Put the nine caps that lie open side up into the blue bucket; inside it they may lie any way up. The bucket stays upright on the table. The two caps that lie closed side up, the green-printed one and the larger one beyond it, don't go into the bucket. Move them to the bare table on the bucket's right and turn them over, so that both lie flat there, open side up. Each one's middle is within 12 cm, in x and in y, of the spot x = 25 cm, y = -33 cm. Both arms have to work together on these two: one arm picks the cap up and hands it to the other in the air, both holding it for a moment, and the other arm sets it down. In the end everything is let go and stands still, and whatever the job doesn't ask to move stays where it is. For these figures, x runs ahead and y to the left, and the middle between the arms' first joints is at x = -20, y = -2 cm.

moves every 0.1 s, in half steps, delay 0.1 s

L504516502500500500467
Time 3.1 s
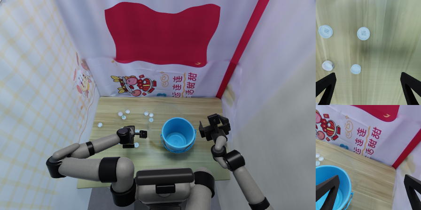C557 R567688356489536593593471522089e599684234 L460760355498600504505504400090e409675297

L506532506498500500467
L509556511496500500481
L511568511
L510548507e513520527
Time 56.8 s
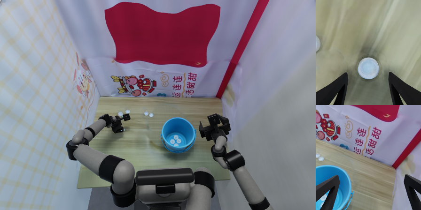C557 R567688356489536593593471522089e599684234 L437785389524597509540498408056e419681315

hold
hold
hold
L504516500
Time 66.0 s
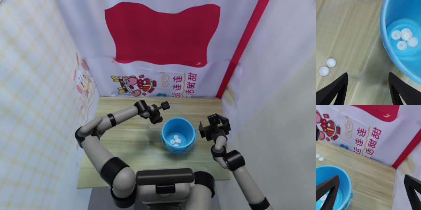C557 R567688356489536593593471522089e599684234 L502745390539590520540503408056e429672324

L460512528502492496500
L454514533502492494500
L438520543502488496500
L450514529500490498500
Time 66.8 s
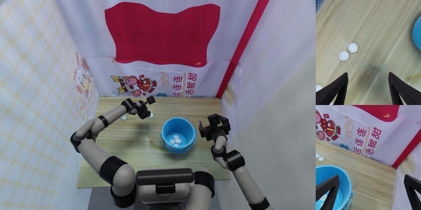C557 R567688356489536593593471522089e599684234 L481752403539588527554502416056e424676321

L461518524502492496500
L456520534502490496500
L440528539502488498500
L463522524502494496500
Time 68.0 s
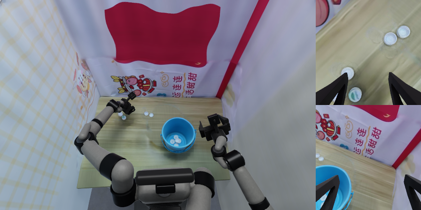C557 R567688356489536593593471522089e599684234 L452767421536585540572502431056e425687324

L483538517500494496500
L483540525502494494500
L475544523502492496500
L481544511500494496500
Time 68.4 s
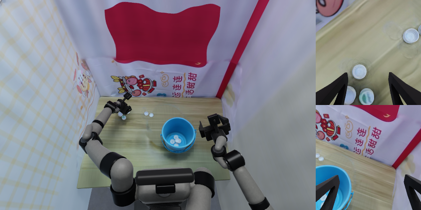C557 R567688356489536593593471522089e599684234 L446775425534584543577501436056e427693326

L497524510
L504518508502500498500
L504520506
L502520506502500498500
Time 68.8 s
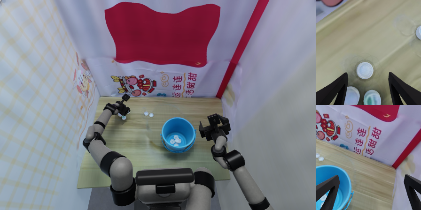C557 R567688356489536593593471522089e599684234 L445779427534583544578501438056e429697327

L500524502
L502516502500500498500
L508510504
L508510504502500498500
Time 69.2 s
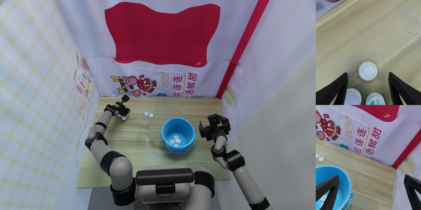C557 R567688356489536593593471522089e599684234 L443783427534583545580500439056e431699328

L506512502
L504512502
L502508504
L504502504
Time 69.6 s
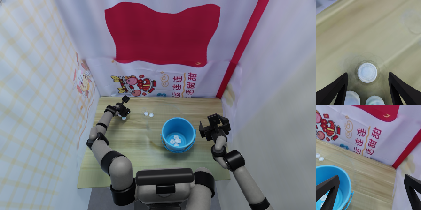C557 R567688356489536593593471522089e599684234 L443785427534583545580500440056e432700328

L506500502
L506498502
L506500502
L504500502
L504500502
L504500500
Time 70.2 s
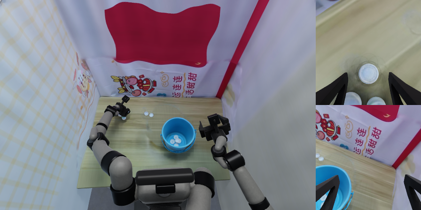C557 R567688356489536593593471522089e599684234 L444785427534582545580501440056e432700329

hold
hold
L504514502
L508528504
L510532503
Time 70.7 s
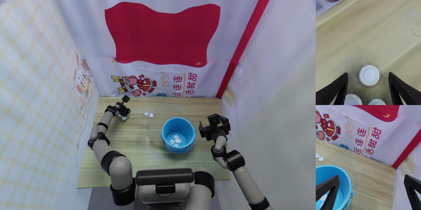C557 R567688356489536593593471522089e599684234 L444787428534582546580501439056e433702329

L510526501
L506516502500500498492
L504510504500498500492
L502508502500500500488
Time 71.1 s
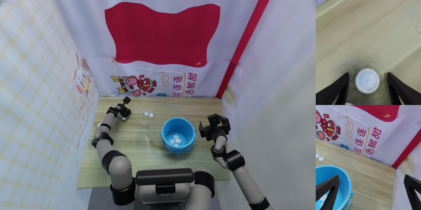C557 R567688356489536593593471522089e599684234 L445791429534582545580500440048e436704331

L502504500500500500493
L498502500500500500476
L498502500500498500480
L498502500500500500490
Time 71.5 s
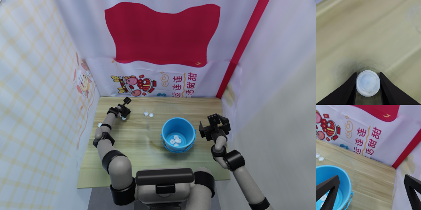C557 R567688356489536593593471522089e599684234 L445792429534582545579500439031e437704331

L500500500500500500490
L500500500500500500490
L502482496
L504464494
L521446481498506506490
L526434471497512512490
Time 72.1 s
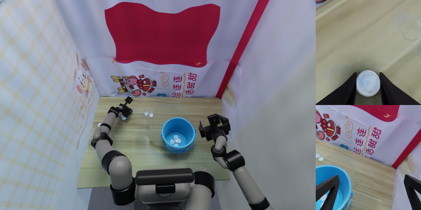C557 R567688356489536593593471522089e599684234 L452785426536583542576499435031e432700329

L546428461497518512490
L555428455495520512490
L557432449495522514490
L559432449497522514490
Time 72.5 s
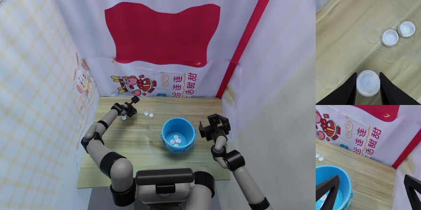C557 R567688356489536593593471522089e599684234 L464773417536587534566502425031e428691326

L561434449495522514490
L563436449495522514490
L567436448495522514490
L569436446495524514490
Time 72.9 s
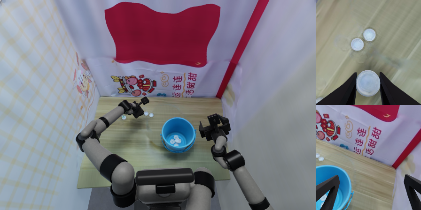C557 R567688356489536593593471522089e599684234 L478761406534591525552504415031e427680325

L569438446495524514490
L571436446493524512490
L579438440493524512490
L579440440493524512490
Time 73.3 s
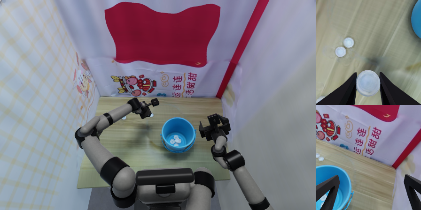C557 R567688356489536593593471522089e599684234 L492748396528594518538506408031e431671325

L577442440493526512490
L575442442493526512490
L577440440493526514490
L580440438493526514490
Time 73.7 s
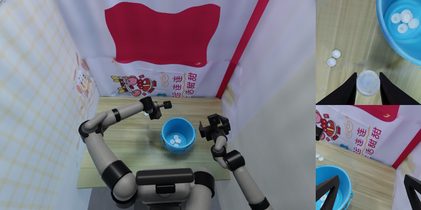C557 R567688356489536593593471522089e599684234 L507736385523597509521504402031e439662327

L578442438493526514490
L575442440493526514490
L565448450495520510490
L556456459498516508490
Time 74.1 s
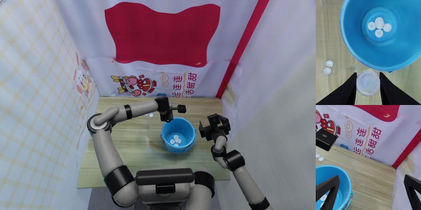C557 R567688356489536593593471522089e599684234 L522725373515599501503501400031e448654328

L529476478498508504490
L508492492
hold
L496500500
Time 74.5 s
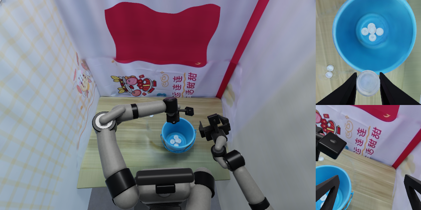C557 R567688356489536593593471522089e599684234 L527722370514599500499500400031e453650328

L496500500
hold
L496500502
L496500502
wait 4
L506520494
L515540491
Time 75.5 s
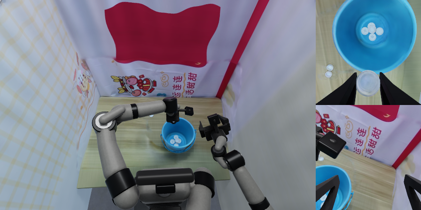C557 R567688356489536593593471522089e599684234 L526723370514599500500500400031e453652329

L523560485
L527572479
L519562481
L517560485
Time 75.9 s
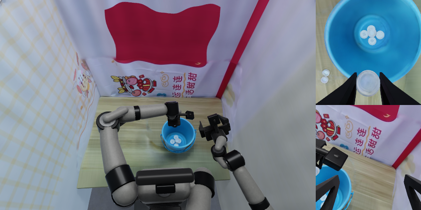C557 R567688356489536593593471522089e599684234 L529734368514599499500499400031e454659333

L515566491
L513562489e515532515
L513562489e515530513
L516562495
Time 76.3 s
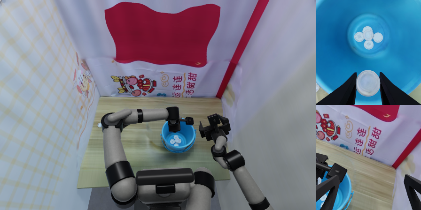C557 R567688356489536593593471522089e599684234 L530746367513599500501499400031e456667336

L514560493
L508564492
L510566503
L508558498
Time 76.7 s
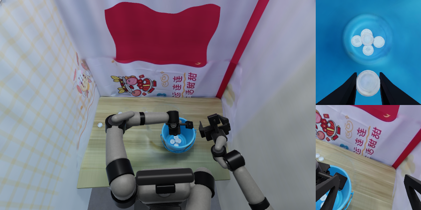C557 R567688356489536593593471522089e599684234 L531759367513599499501499400031e458674338

L508562494
L512566501
L508558498
L508554494
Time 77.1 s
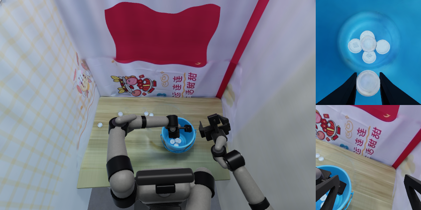C557 R567688356489536593593471522089e599684234 L530772366513599498501497400031e459682339

L512554501
L510554501
L508546496
L512532501
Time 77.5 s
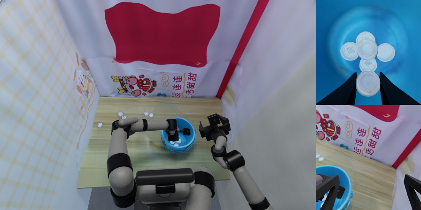C557 R567688356489536593593471522089e599684234 L531781366513599498501498400031e461688339

L510528501
L508514498502502500521
L508502498502502500521
L510476501504502498521
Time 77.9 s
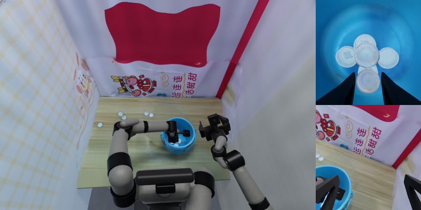C557 R567688356489536593593471522089e599684234 L531785366513599498501497400049e461689339

L508456500504502498508
L506430500
L500416508
L496402508
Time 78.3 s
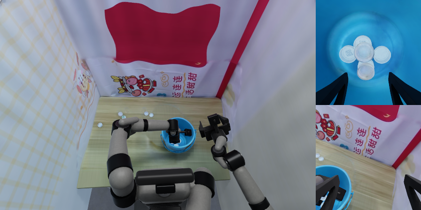C557 R567688356489536593593471522089e599684234 L532773366513599500499500400056e460683339

L492396504
L475396511506484496500
L461402514512470495500
L437420519514464495500
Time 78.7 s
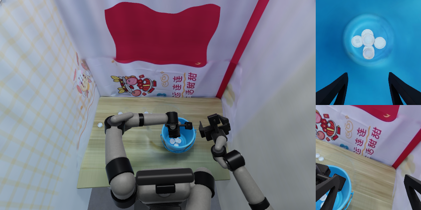C557 R567688356489536593593471522089e599684234 L528752367515599505510503401056e452674336

L425432518512462493500
L415440523512460493500
L411444523514462493500e435432444
L419448523514462493500e449416437
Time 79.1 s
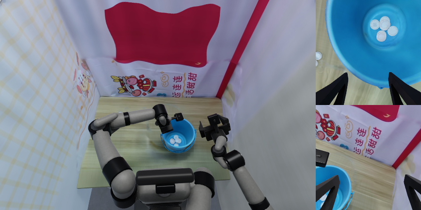C557 R567688356489536593593471522089e599684234 L513740370518597516536508407056e439670330

L424442528518462495500
L461466518512478497500
L486492503504494500500e497482486
L502502498e504490496
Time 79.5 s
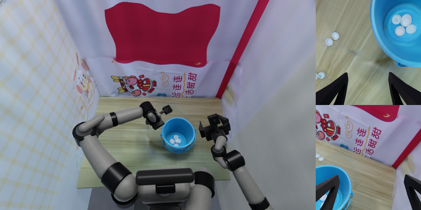C557 R567688356489536593593471522089e599684234 L502733373516595527552515416056e432660322

L506498500
L508498500
L508498498
L506500498
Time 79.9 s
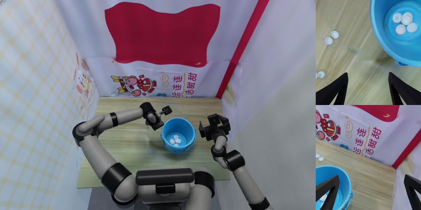C557 R567688356489536593593471522089e599684234 L502733373516595527552515416056e433659322

L504500500
hold
hold
hold
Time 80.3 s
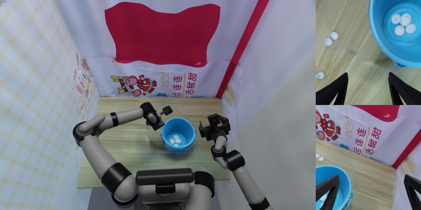C557 R567688356489536593593471522089e599684234 L502733373516595527551515416056e433660322

L500502502500498498500e498500500
L498512508498492494500e498504500
L491528518495482488500e494512500
L482546527491472481500e492518502
L472560536489464479500e490524501
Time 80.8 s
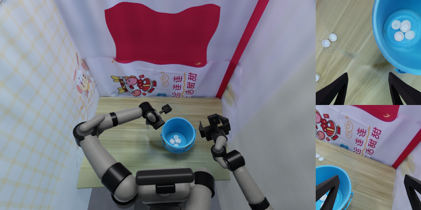C557 R567688356489536593593471522089e599684234 L503737377523594526561507421056e432661322

L459572546491456477500e490530501
L443580555493448476500e486532499
L421588560495442478500e484534499
L396592564499438482500e484536497
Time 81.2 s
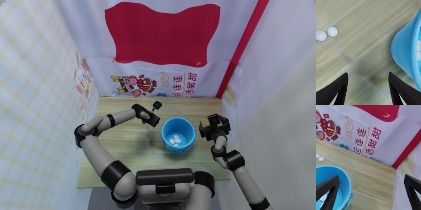C557 R567688356489536593593471522089e599684234 L493752388529590531584491447056e431667323

L374596563503434486500e484538497
L351600556507430490500e484540495
L327598544510430499500e484540493
L308590529512432505500e484538491
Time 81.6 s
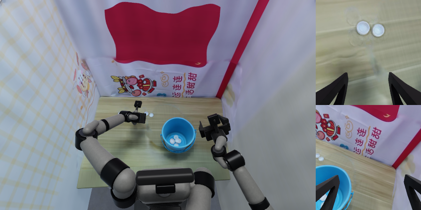C557 R567688356489536593593471522089e599684234 L466770401517586549598485491056e428674322

L299576515513436511500e486534491
L296562499515440515500e487532489
L305548485517446519500e489530489
L321534476517454521500e489528489
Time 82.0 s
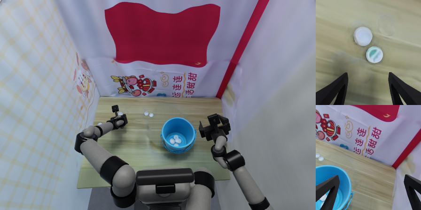C557 R567688356489536593593471522089e599684234 L426782404487578561594491532056e426681321

L343522471513462521500e491526489
L373510471511470517500e490520491
L405504473509478515500e490516491
L441504479503486510500e494510494
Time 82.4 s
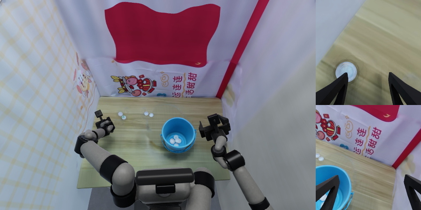C557 R567688356489536593593471522089e599684234 L400784400464569563586498551056e425684320

L475506487500494504500e496506496
L492502494
L498504494
L498502496
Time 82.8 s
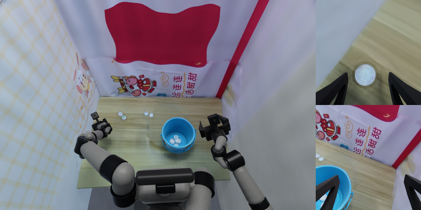C557 R567688356489536593593471522089e599684234 L397785398461569561584500554056e425685319

hold
hold
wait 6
L494512506
L487524509
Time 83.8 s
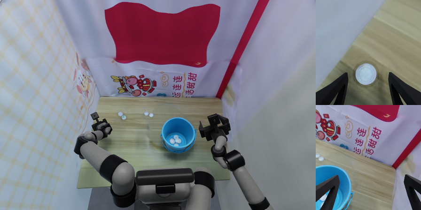C557 R567688356489536593593471522089e599684234 L394786398459568561583500555056e425687320

L490528507
L508530508
L516524509498504498493e496526498
L510516507500504498493e492522496
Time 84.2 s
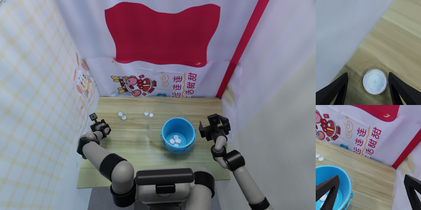C557 R567688356489536593593471522089e599684234 L394789400460568562584500554053e425690320

L502514494498500498488
L491512489496498500492
L496512492496500500476
L502512492496502498480
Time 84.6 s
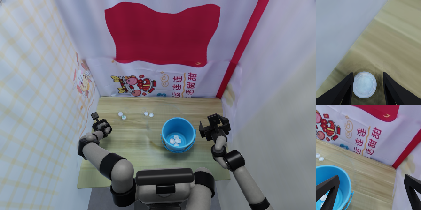C557 R567688356489536593593471522089e599684234 L393789401460567562584500554030e425692320

L506512494498502498491
L506512494
L506510494
L502510492
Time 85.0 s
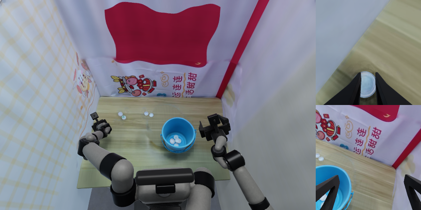C557 R567688356489536593593471522089e599684234 L393789401460567562584500554020e425691320

L508490492
L514470493
L540446492496512502500
L558422497496524508500
L576402508499532510500
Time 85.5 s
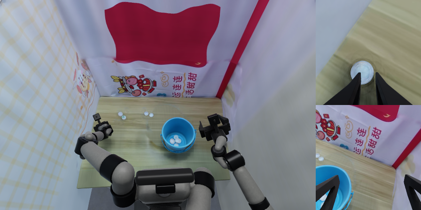C557 R567688356489536593593471522089e599684234 L402786395467572561589504545020e426682319

L584398511501534512500
L592406505499536512500
L600410506497538510500
L598410505497538512500
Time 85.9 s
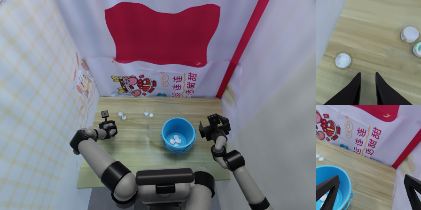C557 R567688356489536593593471522089e599684234 L420770392478573565597511521020e430665317

L594414499497538512500
L600418496495538512500
L598416497497538512500
L596418497497540512500
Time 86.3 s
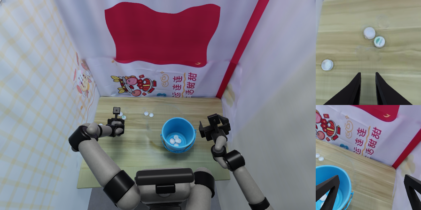C557 R567688356489536593593471522089e599684234 L440757390490576565598517494020e436651313

L595420493495540512500
L599422491495540512500e512454461
L603420494497540512500e506462462
L601420494498538508500
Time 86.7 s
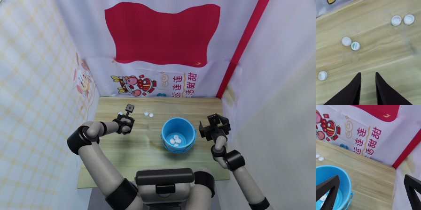C557 R567688356489536593593471522089e599684234 L462743385504580559590524462020e442639306

L591420491497536510500
L599420491497538510500
L611420492497542510500
L607424490495542512500
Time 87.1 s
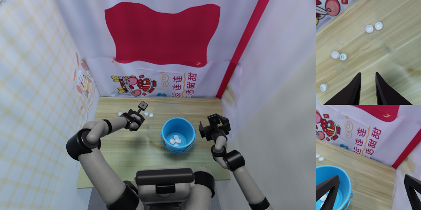C557 R567688356489536593593471522089e599684234 L478731383512583554578526443020e446633301

L603424488495540512500e533472476
L605424486495540510500e531474478
L601428484495540510500
L599430485495540512500
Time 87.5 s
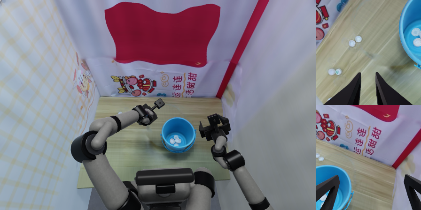C557 R567688356489536593593471522089e599684234 L498718378519588543557525422020e454628297

L603422490497540510500
L601426486495540510500
L601428484495540512500
L589438487497532510500
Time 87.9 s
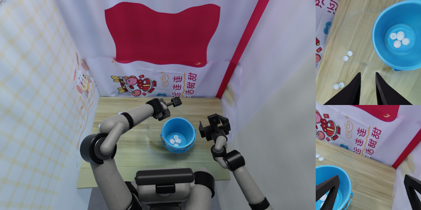C557 R567688356489536593593471522089e599684234 L518705376524592532532523408020e462624296

L579446488500526508500
L542470494500516504500
L518486499502506502500
L504492500
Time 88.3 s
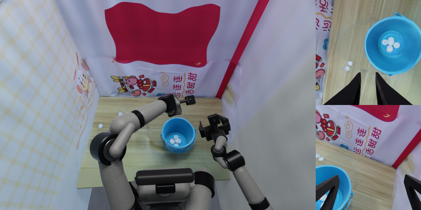C557 R567688356489536593593471522089e599684234 L528698374525593527521523405020e468623295

L504492500
L506492500
L504492500
L502494502
L502496502
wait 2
